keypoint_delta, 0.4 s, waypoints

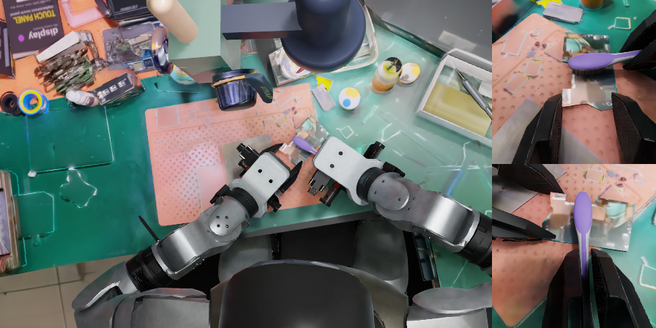R 7 848 36, -60 70 40, 56 0 83, 7. L -42 853 37, 54 59 60, 73 2 -68, 35. Camera 865, -13 99 3, 99 13 0

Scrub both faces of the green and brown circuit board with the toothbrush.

R508501509504500502495500490 L500500500474499524525501477
